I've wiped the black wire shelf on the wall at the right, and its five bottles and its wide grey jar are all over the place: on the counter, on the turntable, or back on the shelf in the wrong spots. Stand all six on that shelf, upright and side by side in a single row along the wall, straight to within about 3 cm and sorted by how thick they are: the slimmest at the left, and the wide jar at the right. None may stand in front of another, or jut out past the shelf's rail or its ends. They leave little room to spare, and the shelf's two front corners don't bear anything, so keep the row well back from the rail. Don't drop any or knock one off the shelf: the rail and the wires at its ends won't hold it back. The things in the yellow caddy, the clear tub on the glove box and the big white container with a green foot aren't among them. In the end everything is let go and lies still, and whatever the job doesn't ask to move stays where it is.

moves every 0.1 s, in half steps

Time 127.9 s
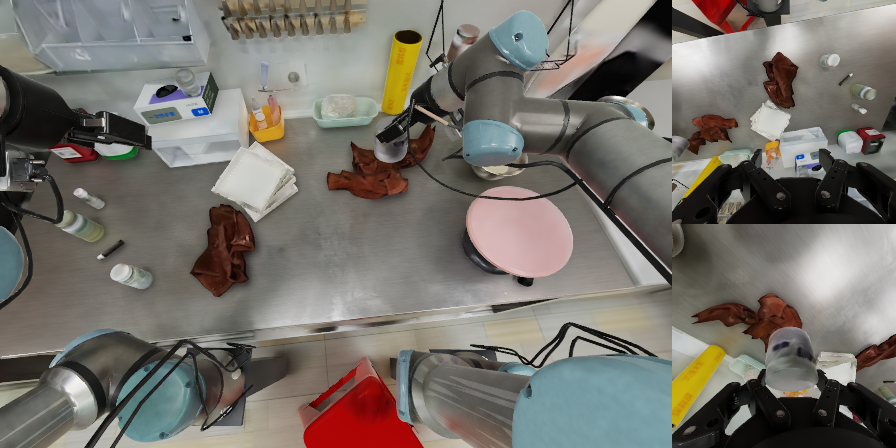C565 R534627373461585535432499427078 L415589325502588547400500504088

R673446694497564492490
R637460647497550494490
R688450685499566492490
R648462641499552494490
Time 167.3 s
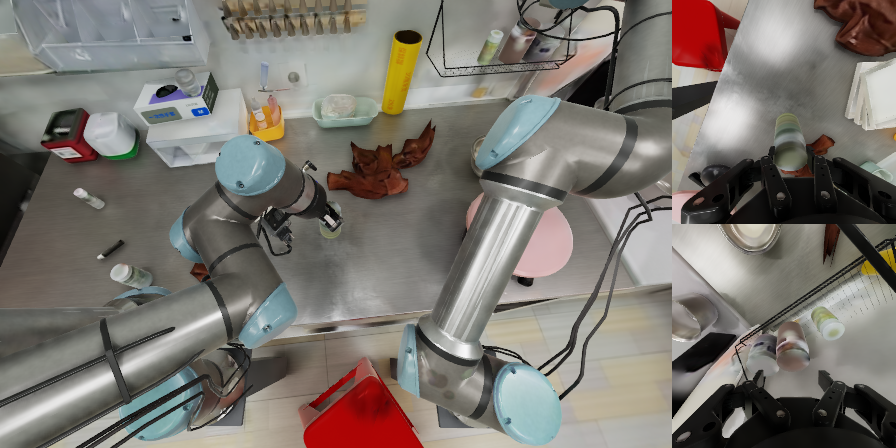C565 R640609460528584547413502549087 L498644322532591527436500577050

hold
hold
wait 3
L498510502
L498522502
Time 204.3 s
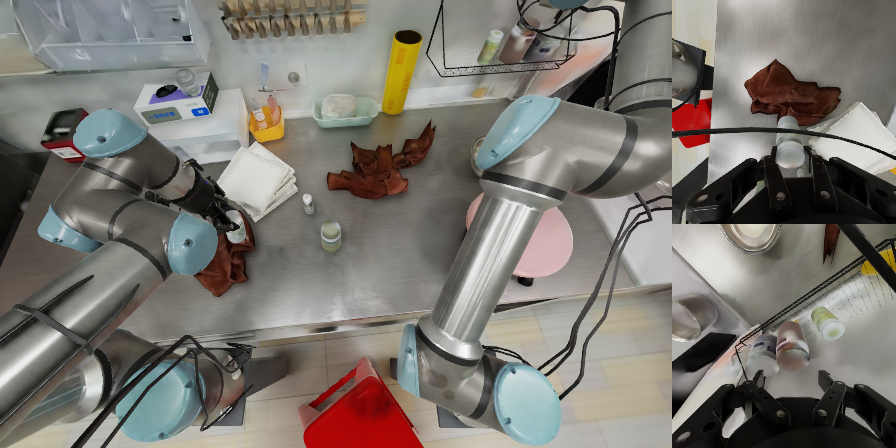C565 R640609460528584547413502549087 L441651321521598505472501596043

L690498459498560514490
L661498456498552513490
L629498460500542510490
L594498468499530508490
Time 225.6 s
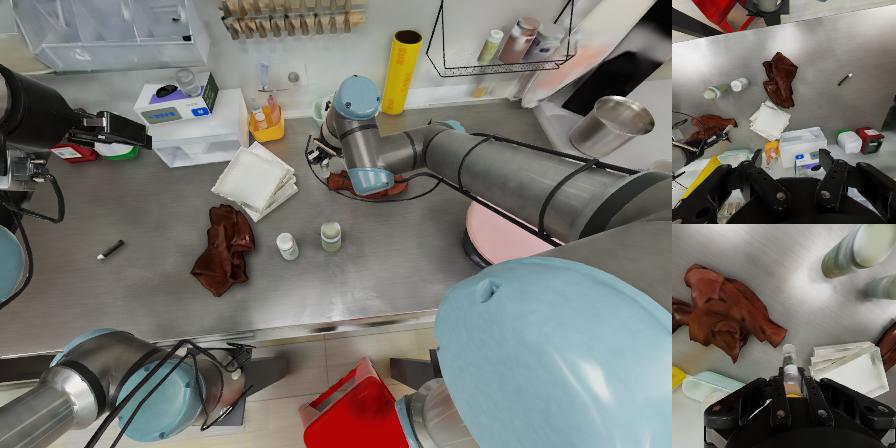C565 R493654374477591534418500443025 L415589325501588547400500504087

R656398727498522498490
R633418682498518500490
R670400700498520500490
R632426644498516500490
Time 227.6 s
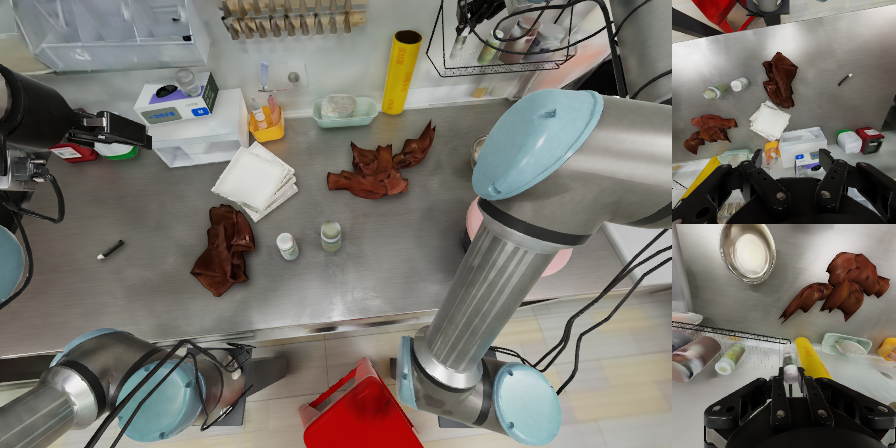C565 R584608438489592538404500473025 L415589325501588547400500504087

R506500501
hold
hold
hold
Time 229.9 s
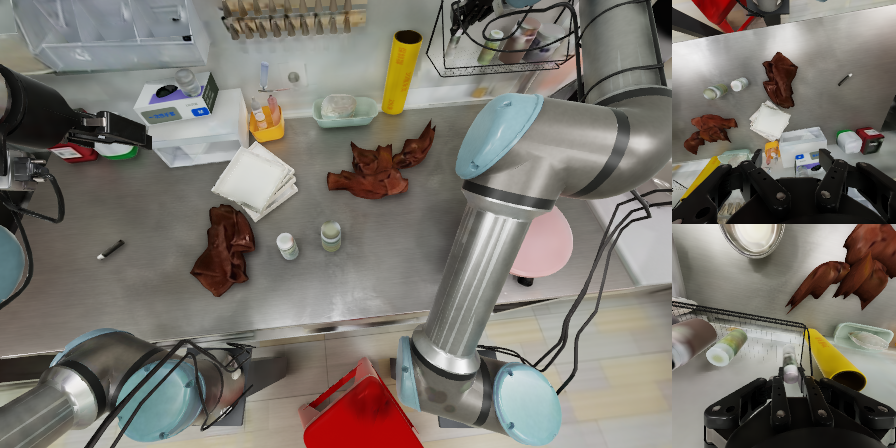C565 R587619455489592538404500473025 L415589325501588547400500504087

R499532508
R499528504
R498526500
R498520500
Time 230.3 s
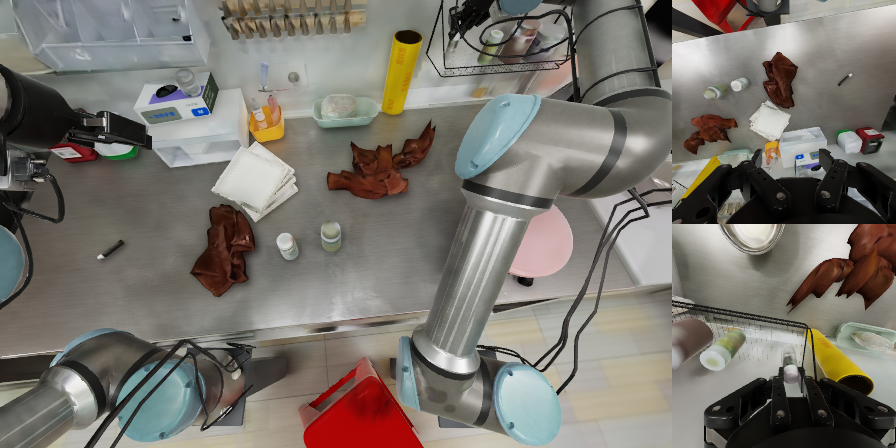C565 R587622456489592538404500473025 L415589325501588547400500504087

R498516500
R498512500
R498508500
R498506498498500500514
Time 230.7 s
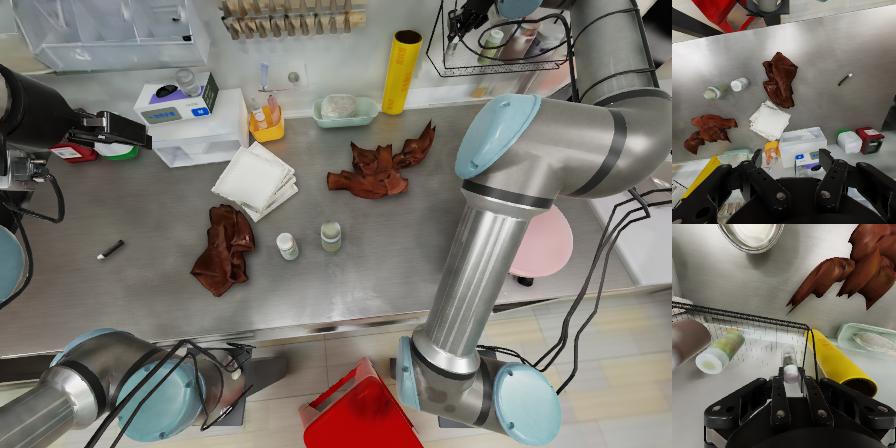C565 R587623456489592538404500473025 L415589325501588547400500504087

R498504498498500500511
R498502498498500500511
R498502498498500500511
R498500500500500500507
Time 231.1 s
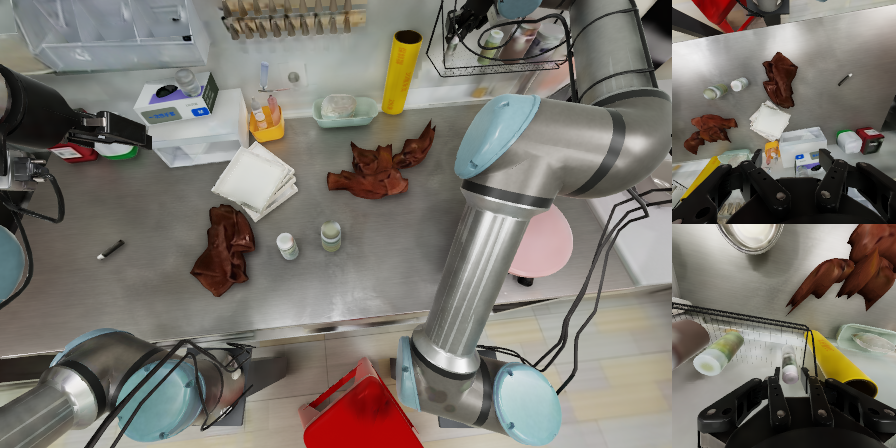C565 R587624456489592537404499473036 L415589325501588547400500504087

hold
hold
hold
hold
hold
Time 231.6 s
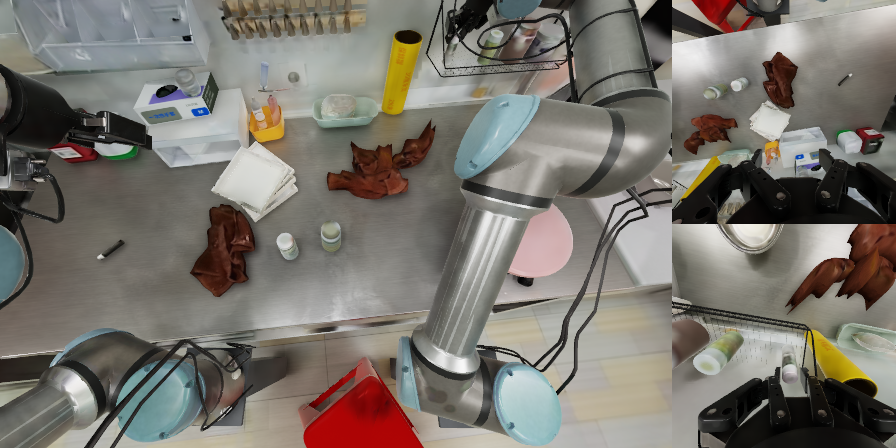C565 R586624456489592538404500473035 L415589325501588547400500504087

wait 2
R500488498
R500474498
R500464498
R500458500
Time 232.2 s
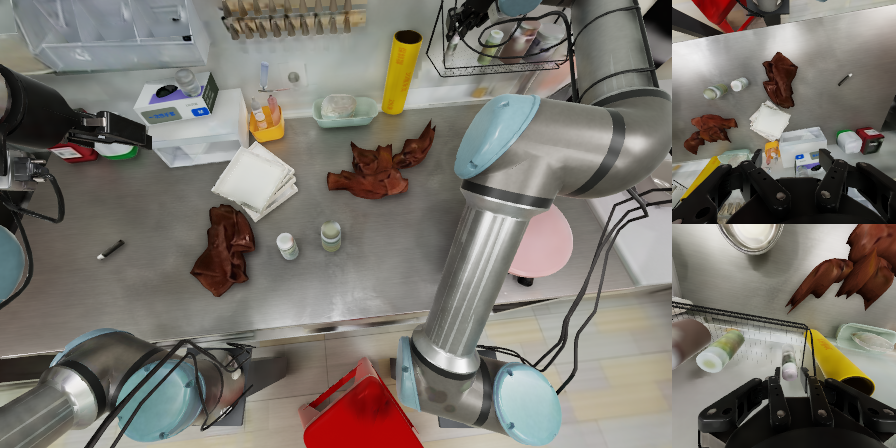C565 R586622456489592538404500473035 L415589325501588547400500504087

R504456499
R510456498
R511468496
R513478496
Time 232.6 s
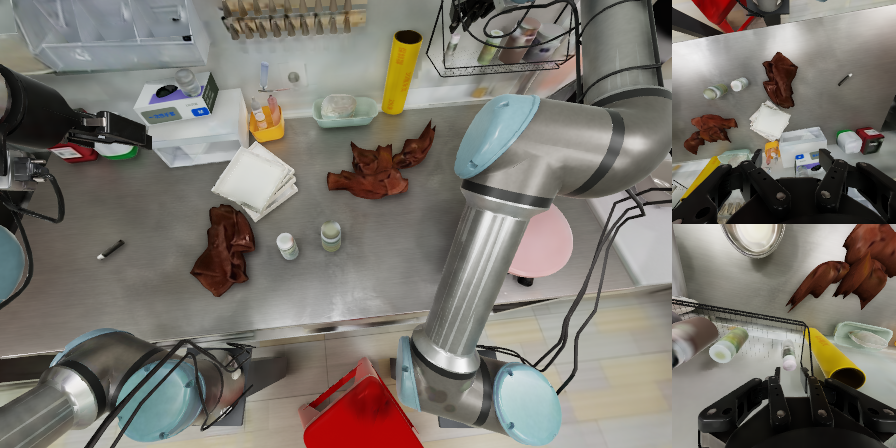C565 R587616455489592538404500473035 L415589325501588547400500504087

R513486496
R512492498
R510494498
R510494498
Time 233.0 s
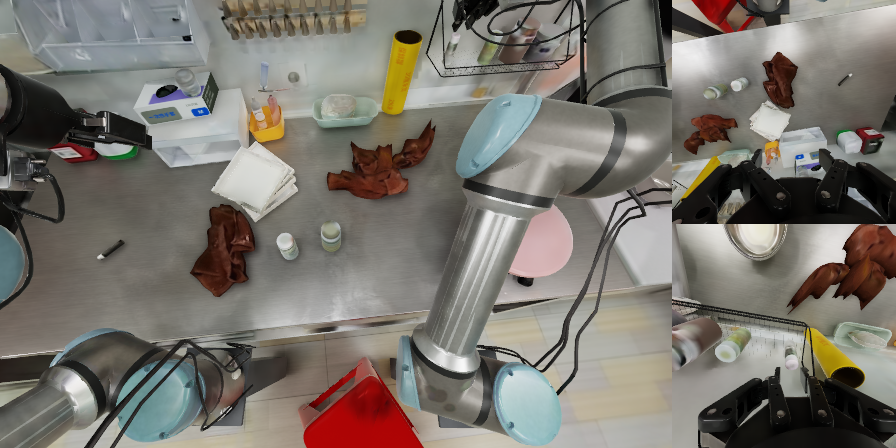C565 R588615455489592538404500473035 L415589325501588547400500504087

R508496499
R508496497500500500513
R508496497500500500513
R508494497500500500513
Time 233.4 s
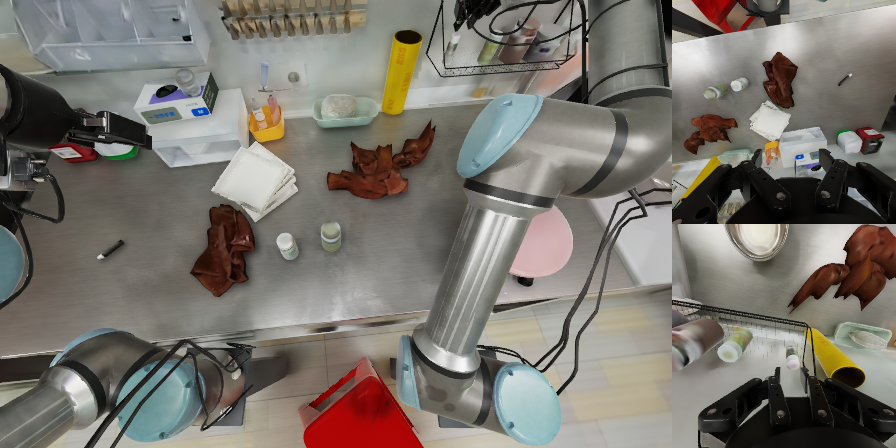C565 R589615455489592538404500473041 L415589325501588547400500504087

R508496497500500500513
R508496497
R508496497
R508496497
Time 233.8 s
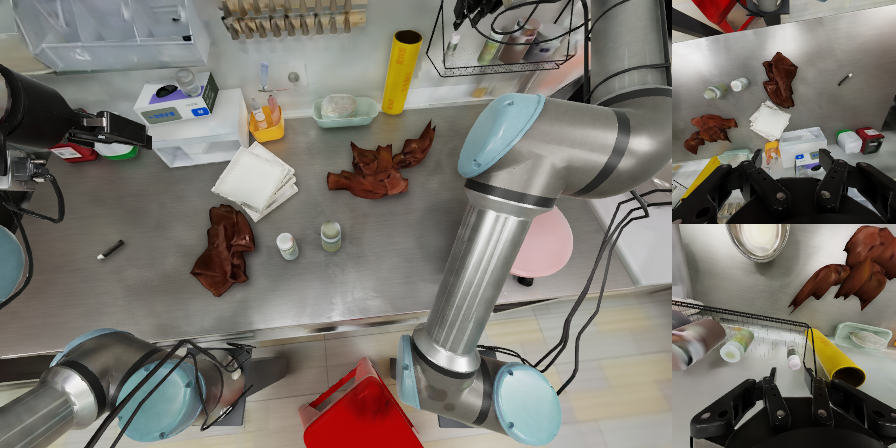C565 R590614455489592538404500473048 L415589325501588547400500504087

R508496497
R506498497
R506498497
hold
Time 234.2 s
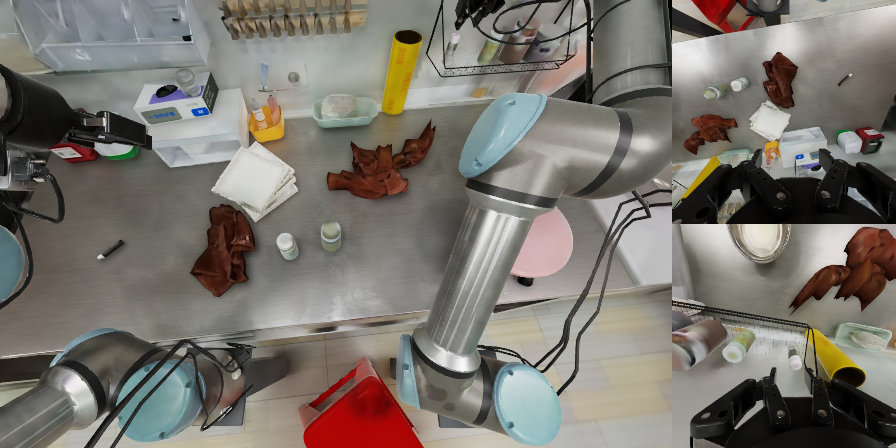C565 R591614454489592538404500473048 L415589325501588547400500504087

hold
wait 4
R507502503500504500500
R526504508504516497500
R555506513508536497500
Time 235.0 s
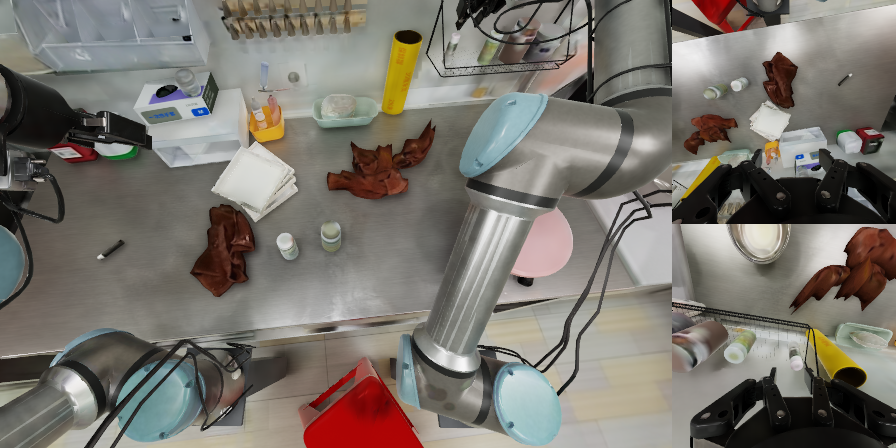C565 R592614454490592538403500475048 L415589325501588547400500504087

R588506517513556496500
R614504517519572495500
R630500514526582496500
R633498508528584497500
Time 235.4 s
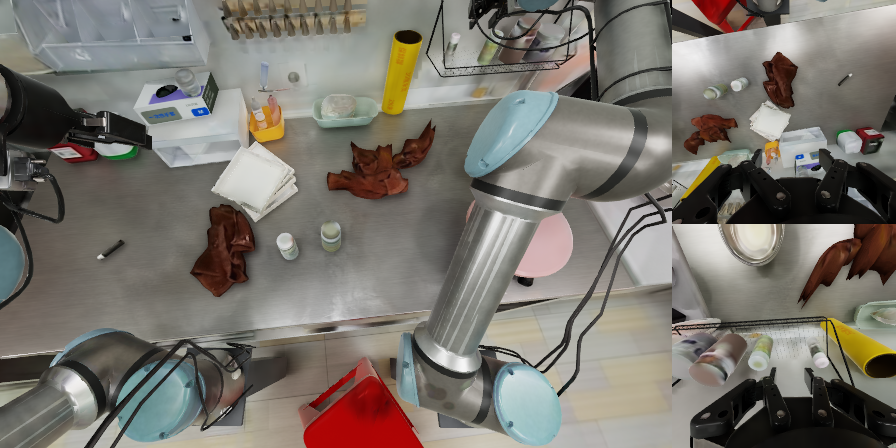C565 R604615456503589545400503502048 L415589325501588547400500504087

R620494502528578499500
R595494498524562500500
R564494497516542499500
R538496498510524500500
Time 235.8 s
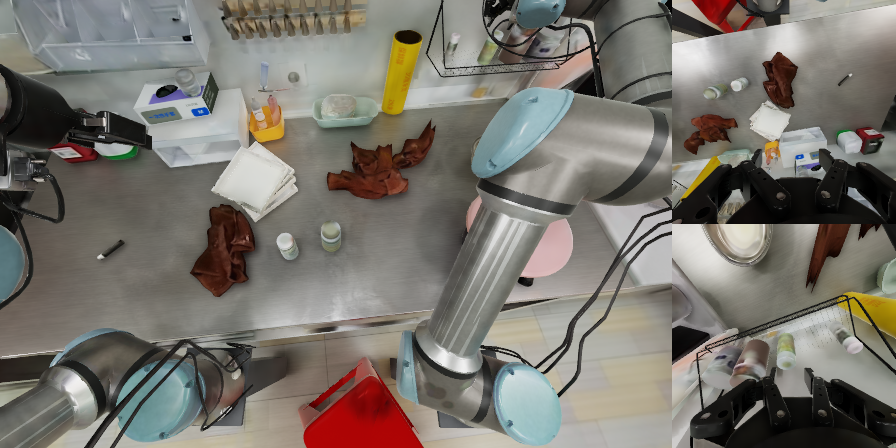C565 R616614456517584551404502529048 L415589325501588547400500504087

R520496499506512499500
R510498500502506500500
R506498501
hold
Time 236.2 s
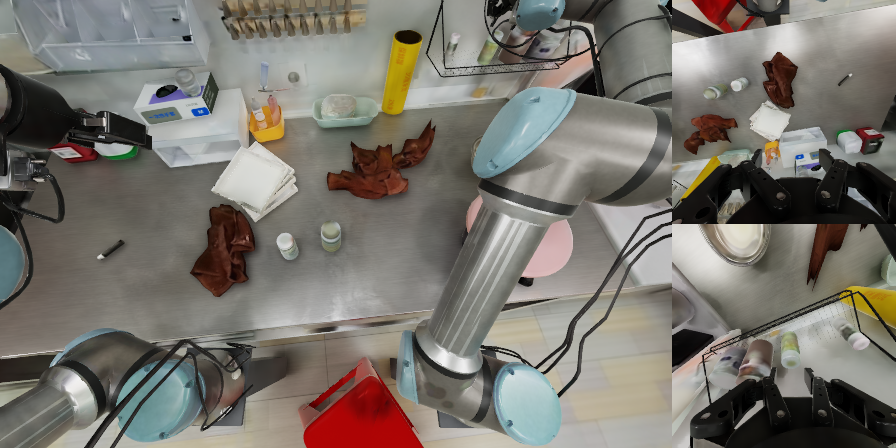C565 R618614456519583552405501532048 L415589325501588547400500504087

hold
hold
hold
hold
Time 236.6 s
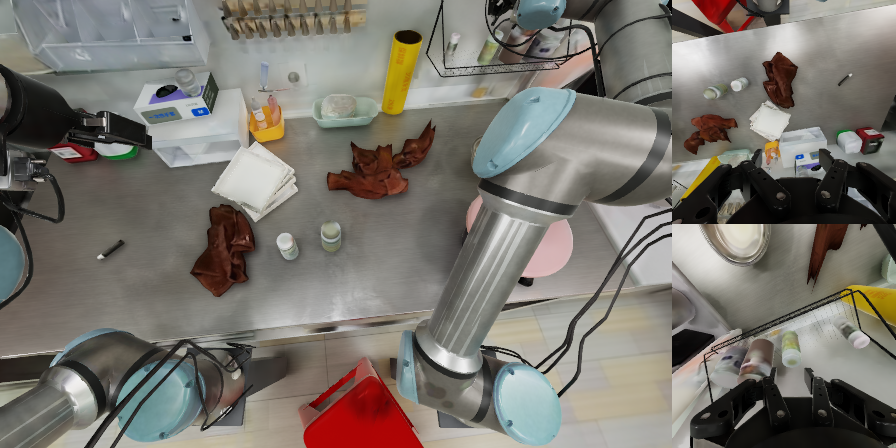C565 R618614456519583552406501533048 L415589325501588547400500504087

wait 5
R497508505
R498516511
R496526513
R496532515
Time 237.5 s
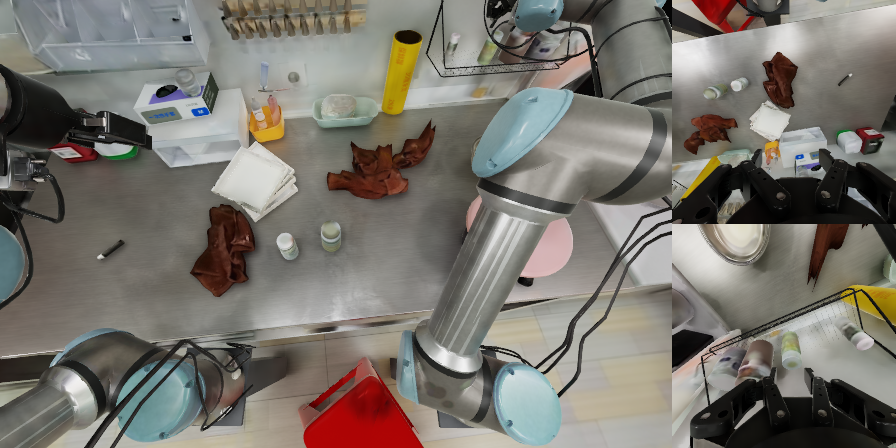C565 R618616457519584551406501533048 L415589325501588547400500504087

R496536511
R497542507
R498542502
R498536500
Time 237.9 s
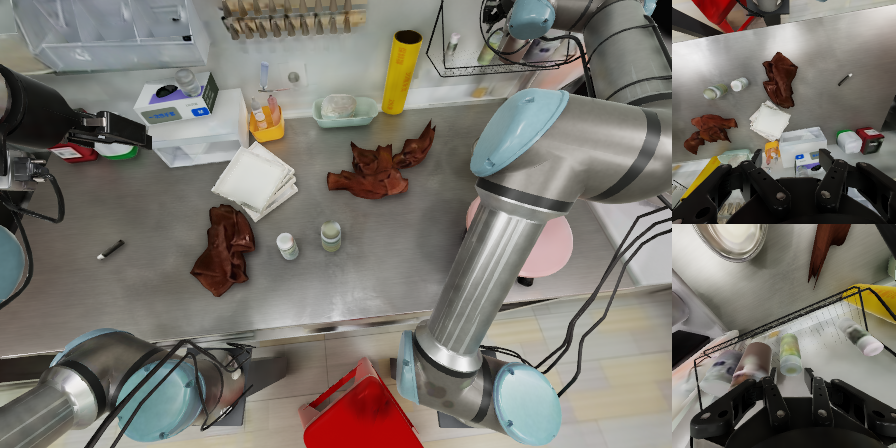C565 R618620458519583552405501533048 L415589325501588547400500504087

R498530500
R498524500500500500495
R498518500500500500495
R498514500500500500493
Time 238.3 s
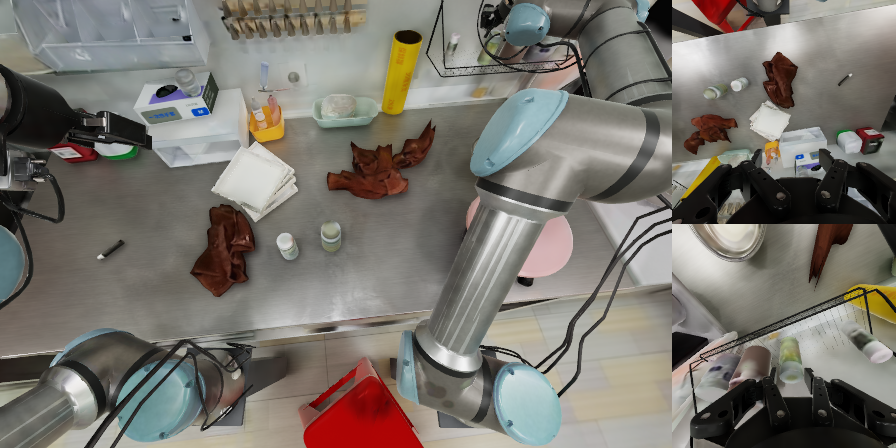C565 R618623458519583552405501533046 L415589325501588547400500504087

R498510500
R498506500500500500460
R498504500500500500460
R498502500500500500460
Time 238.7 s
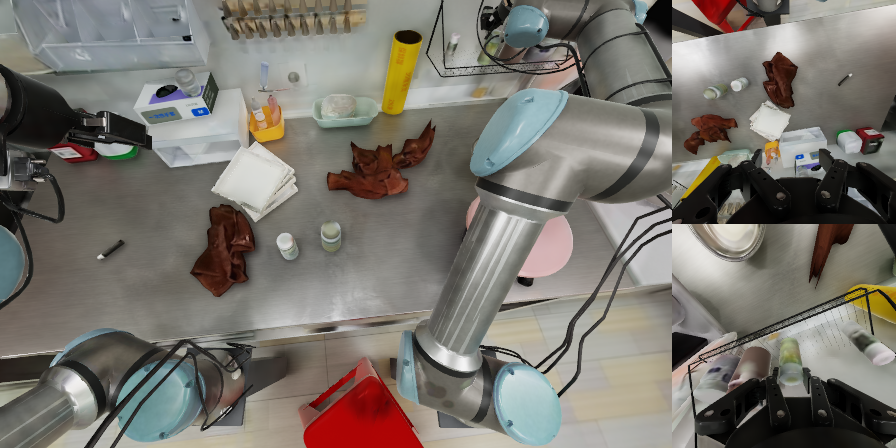C565 R618624458519583552405501533039 L415589325501588547400500504087

R498502500500500500460
R498502500500500500463
R500502500500500500463
R500502500500500500463
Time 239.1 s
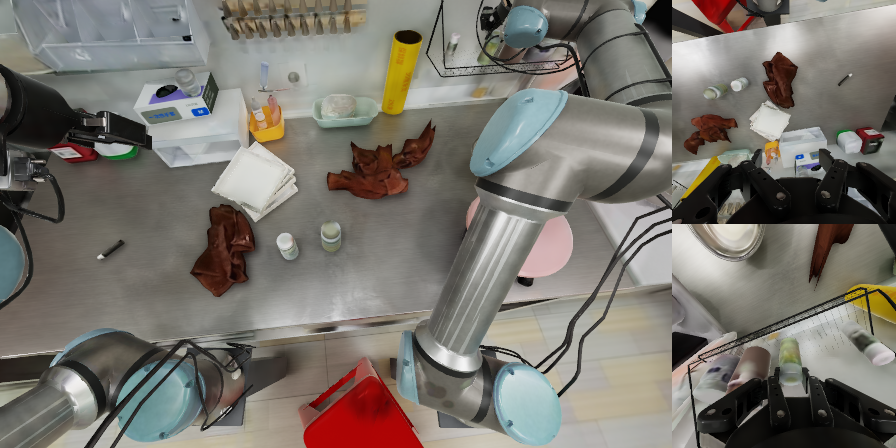C565 R618624458519583552405501533037 L415589325501588547400500504087

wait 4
R500490498
R500478498
R500478498
R500466498
R502456498
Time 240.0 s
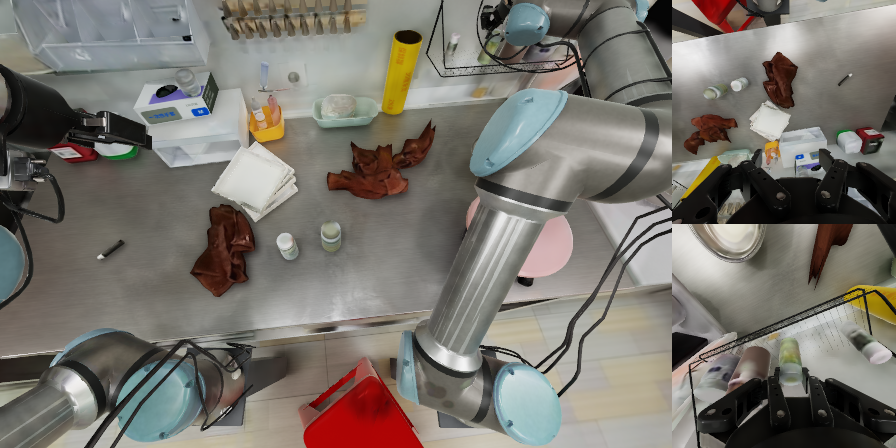C565 R618623458519584551405501532037 L415589325501588547400500504087

R502448498
R501446496
R503446491
R504446487
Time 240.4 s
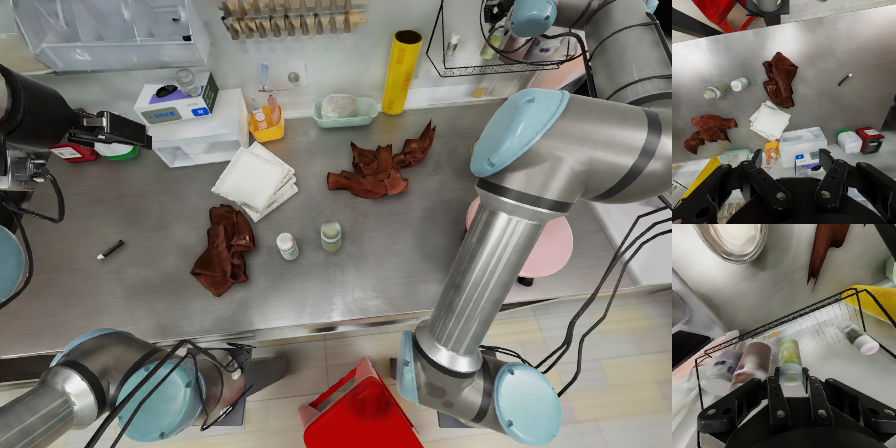C565 R617618458519584551405501532037 L415589325501588547400500504087

R504448485
R504458487
R505468491
R503476493
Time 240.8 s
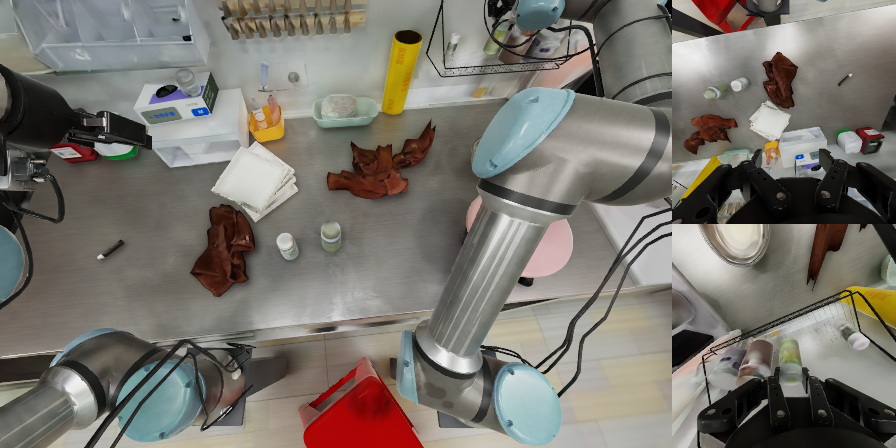C565 R617614456519584551405501533037 L415589325501588547400500504087

R504482497
R504484497
R504488499
R504490499
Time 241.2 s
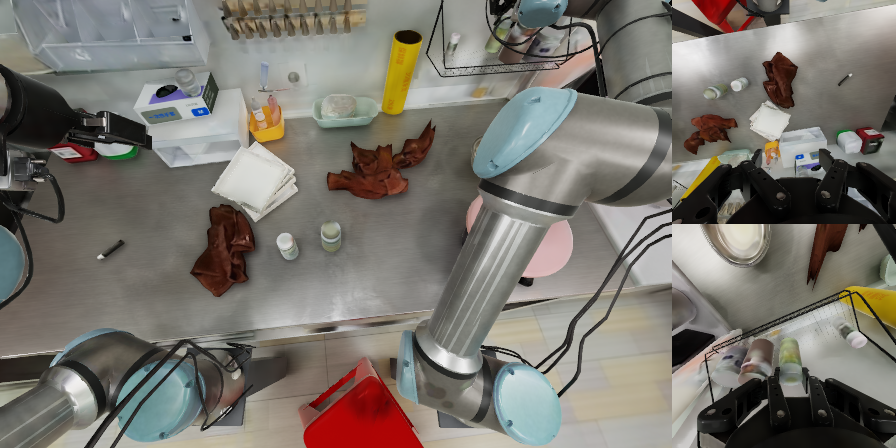C565 R618613456519583552405501533037 L415589325501588547400500504087

R502494500
hold
hold
hold
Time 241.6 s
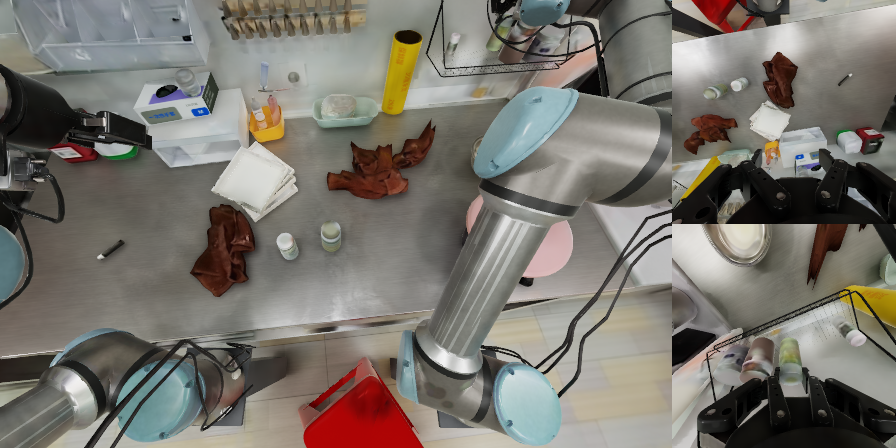C565 R618612456519583552405501533037 L415589325501588547400500504087

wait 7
R498504500500504502490
R490506502498512502490
R482508503496522503490
R470510503494536503490
R462506502492548503490
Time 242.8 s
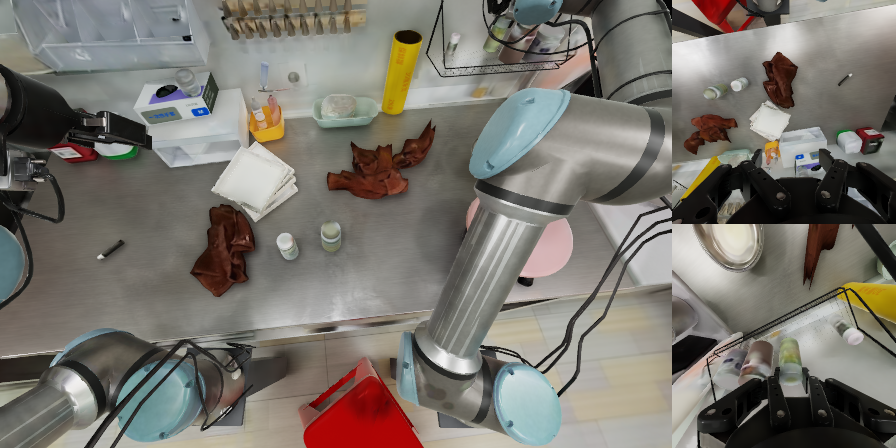C565 R616613456522584549409501540037 L415589325501588547400500504087

R451506500494558501490
R445502497496564499490
R440498496497566496490
R440494492501566494490
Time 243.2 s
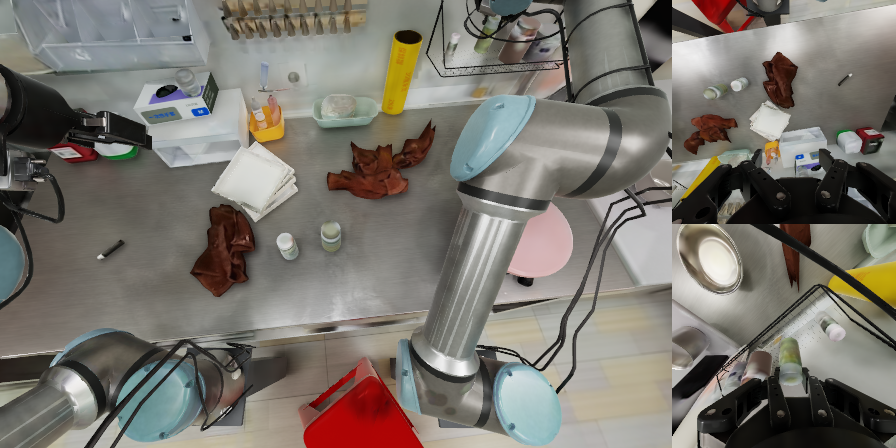C565 R610614456534585540422502562037 L415589325501588547400500504087

R444490491503560491490
R452488490505550491490
R464490492505538493490
R477492494503524495490
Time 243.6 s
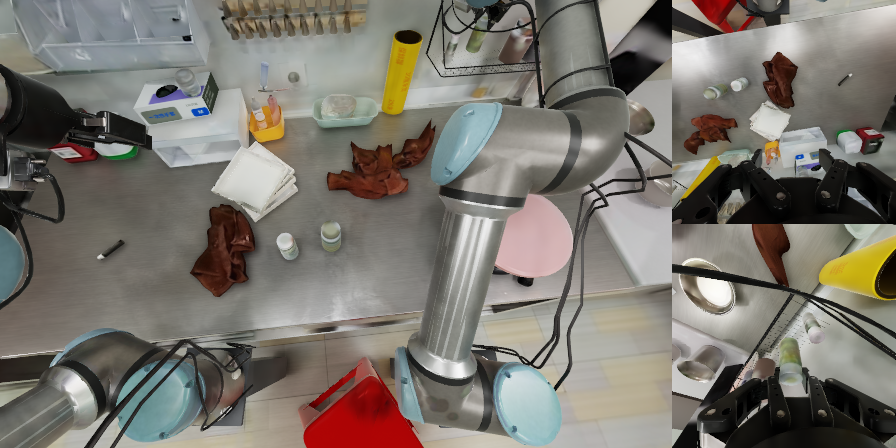C565 R604613455544584532438503578037 L415589325501588547400500504087

R485494496504514497490
R494496499502508498490
R496496501
R498498500
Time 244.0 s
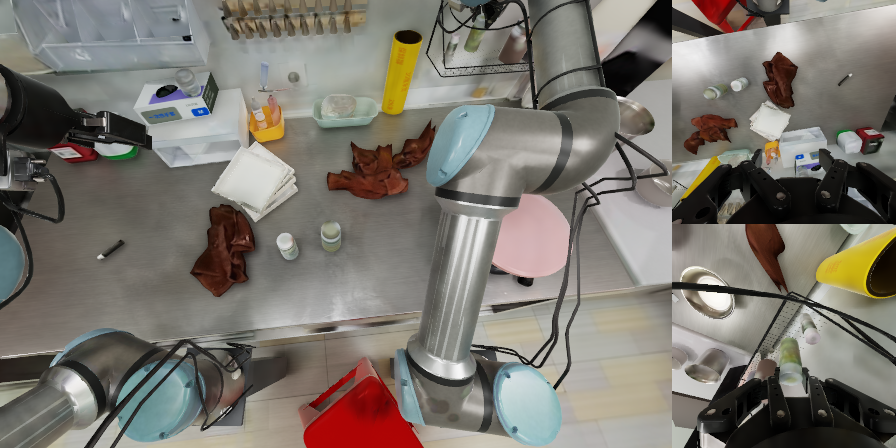C565 R603612455547583531441503581037 L415589325501588547400500504087

hold
hold
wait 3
R494508503
R487518506
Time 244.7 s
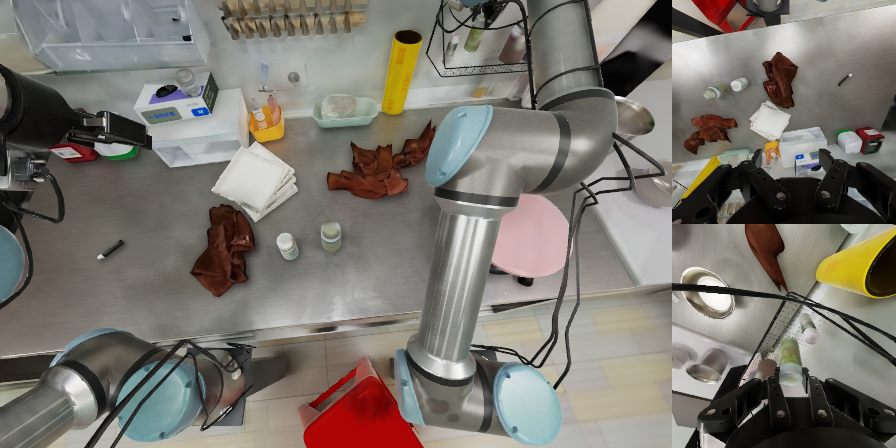C565 R602612455547583531442503581037 L415589325501588547400500504087

R479526510
R477526510
R479534510
R483538507
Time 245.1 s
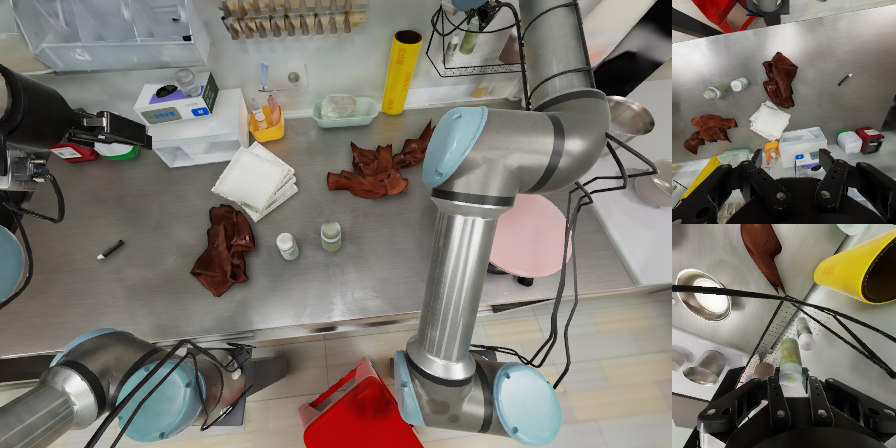C565 R600615456547583531442503581037 L415589325501588547400500504087

R487544506
R489542506
R492538503
R496532503
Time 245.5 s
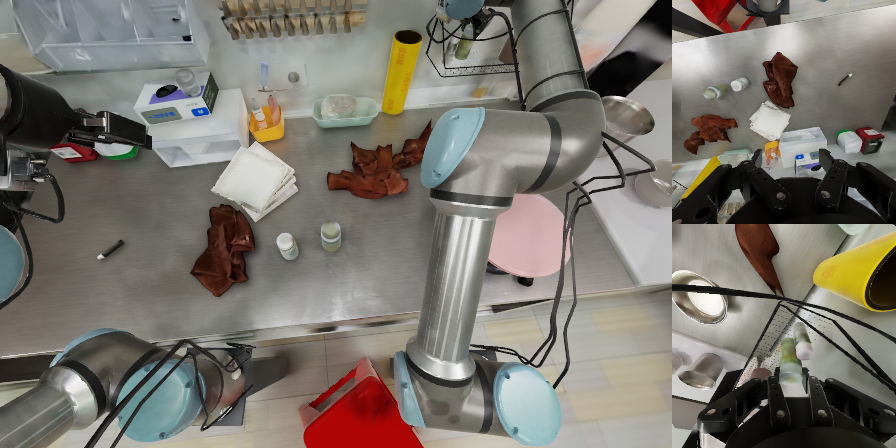C565 R598620457547583531442503581037 L415589325501588547400500504087

R498528500
R498524500
R500520500
R500514500
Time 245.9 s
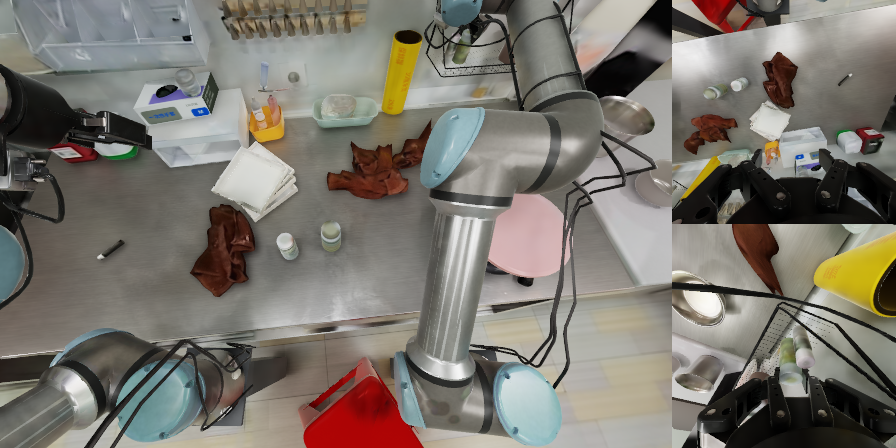C565 R598623457547583531442503581037 L415589325501588547400500504087

R500508500
R500504498
R500502498500500500514
R500500498500500500510
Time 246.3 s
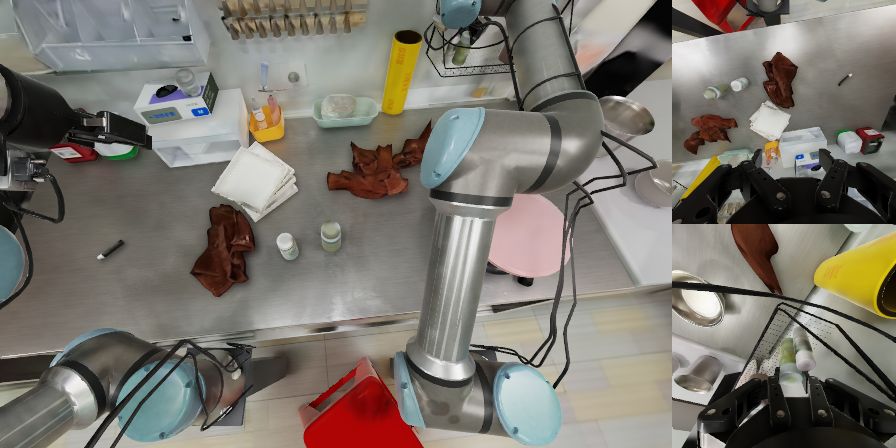C565 R598624457547583531442503581037 L415589325501588547400500504087

R500500498500500500510
R500500500500500500510
R500500500500500500508
hold
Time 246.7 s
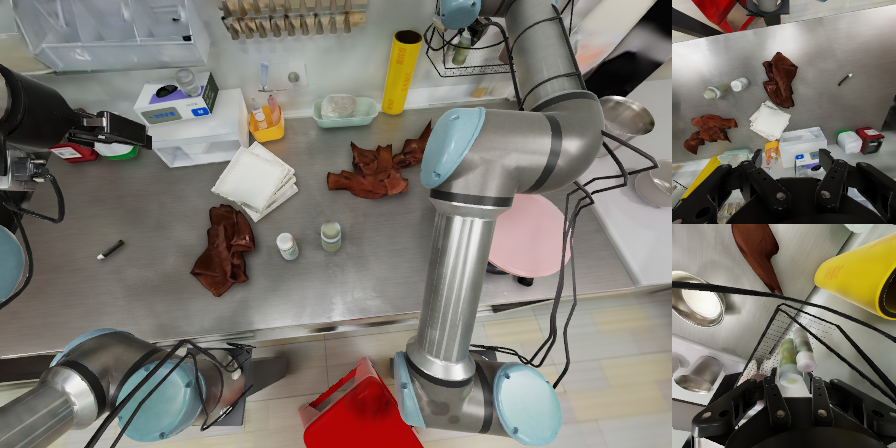C565 R598624456547583531442503581046 L415589325501588547400500504087

hold
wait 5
R500488500
R500476500
R500466500
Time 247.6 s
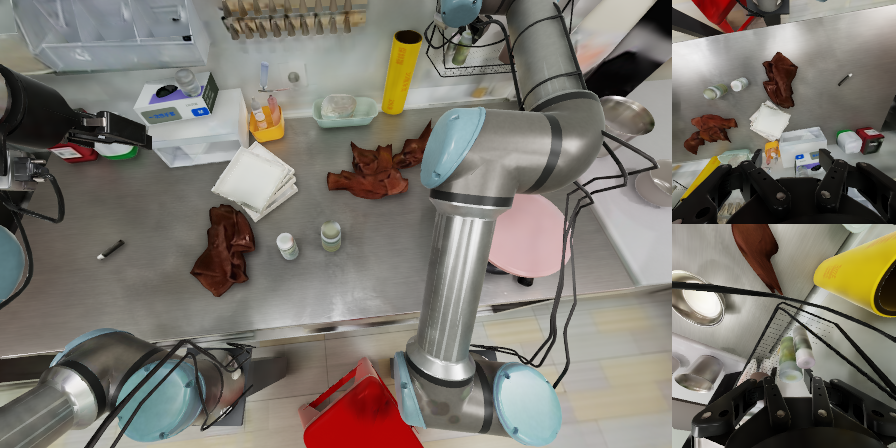C565 R598622457547583531442503581046 L415589325501588547400500504087

R500464500
R499464494
R498466488
R497466484
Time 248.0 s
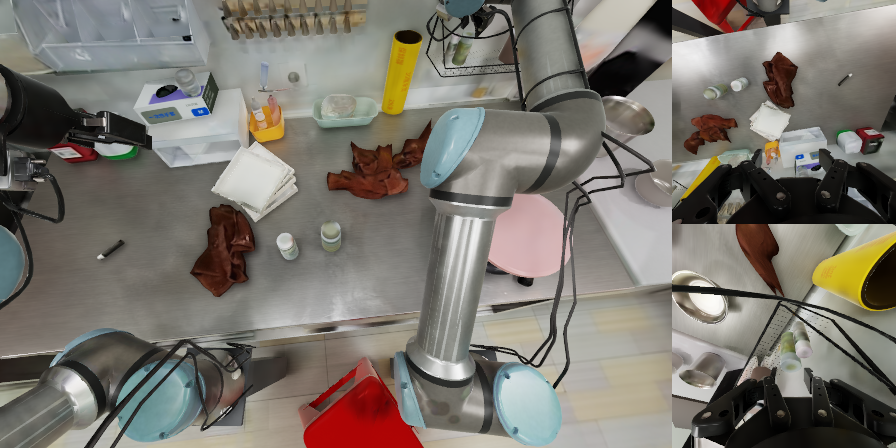C565 R598617456547583531442503581046 L415589325501588547400500504087

R495462481
R494456479
R495466483
R497474480
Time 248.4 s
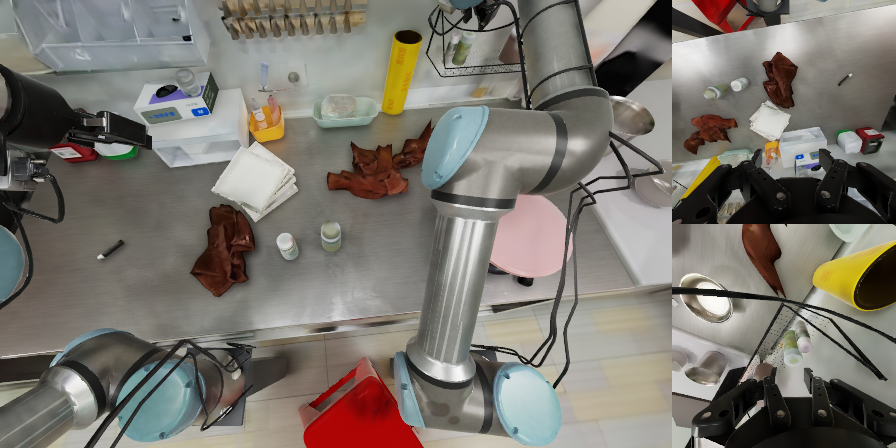C565 R598613454547583531442503581046 L415589325501588547400500504087

R496480478
R496486474
R496490474
R496492474
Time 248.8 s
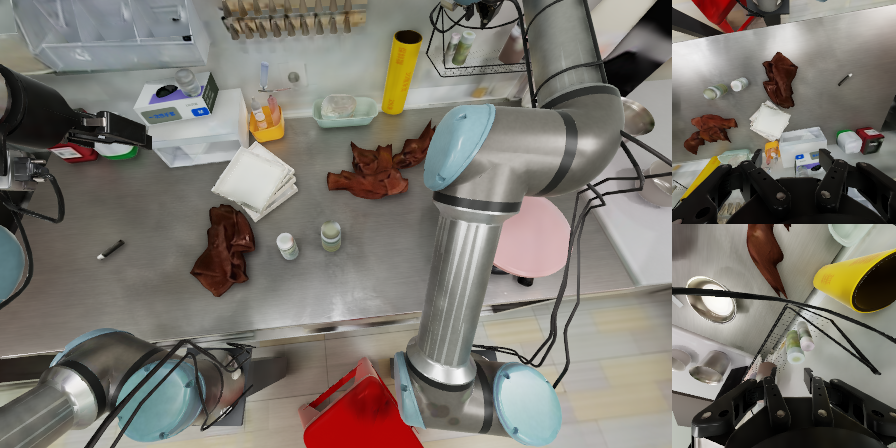C565 R597610451547583531442503581046 L415589325501588547400500504087

R496492476
R496494478
R497494480
R497496482
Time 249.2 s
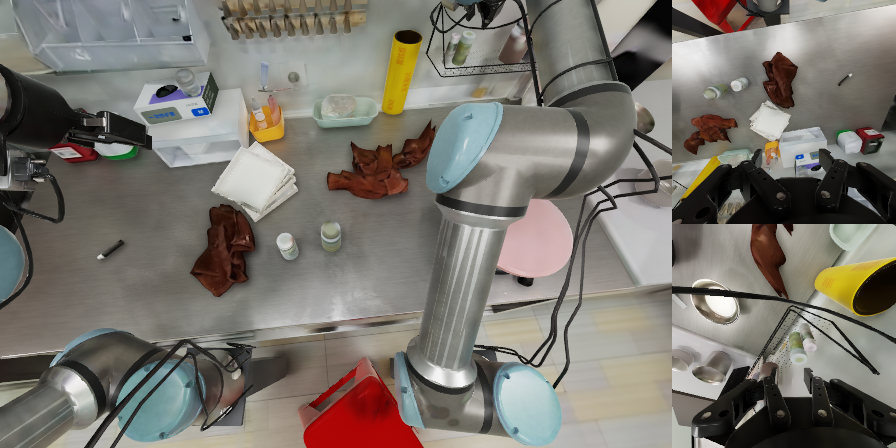C565 R597609449547583531442503581046 L415589325501588547400500504087

R497496484
R497498484
R498498486
R498498486
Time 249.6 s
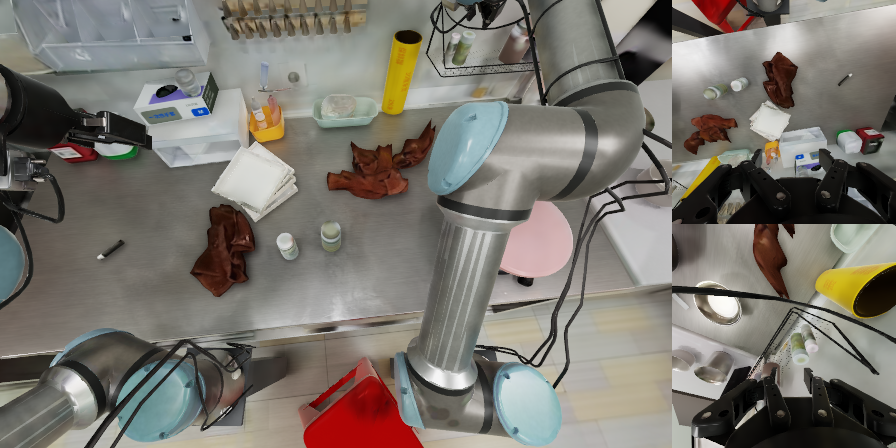C565 R596608447547583531442503581046 L415589325501588547400500504087

R498498488
R498500490
R498500490
R499500492498500500523
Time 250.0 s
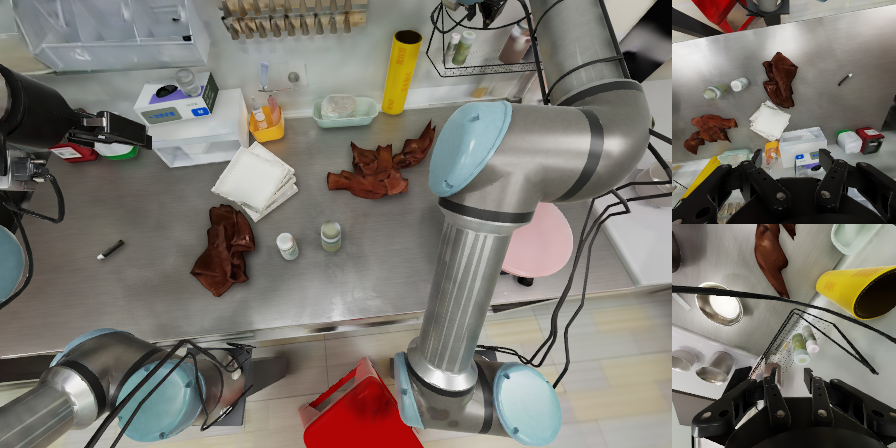C565 R596607446547583531442503581046 L415589325501588547400500504087

R499500492498500500523
R499500492498500500523
R498502490498500500523
R496502490500500500510
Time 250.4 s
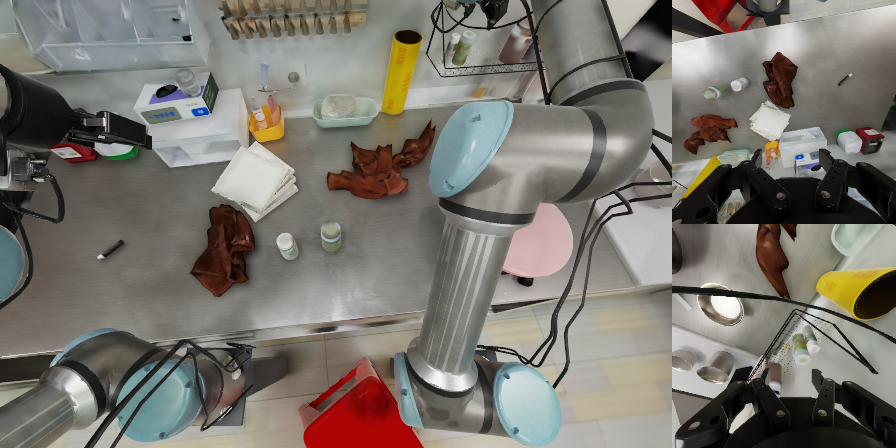C565 R596607445547583531442503581070 L415589325501588547400500504087

R496502490
R496500490
R499500492
R499500492
